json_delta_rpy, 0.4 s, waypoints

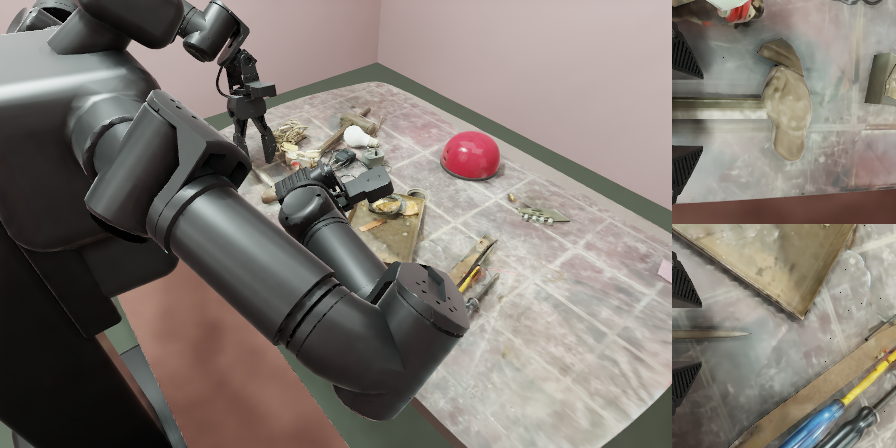R 305 -230 50, 34 -14 -93, -38 -93 0, 42. L 334 228 48, -9 -34 -94, -100 1 9, 51. Camera -67 -641 707, 44 58 -68, 80 -60 0

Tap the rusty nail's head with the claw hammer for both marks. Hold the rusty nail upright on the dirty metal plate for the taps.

{"right": {"position": {"x": -7.6, "y": 5.4, "z": 47.2}, "rotation": {"roll": -0.2, "pitch": -0.6, "yaw": -0.1}, "grip": 0.45}, "left": {"position": {"x": 5.6, "y": 9.4, "z": 47.0}, "rotation": {"roll": 0.1, "pitch": -0.2, "yaw": 0.2}, "grip": 0.55}}
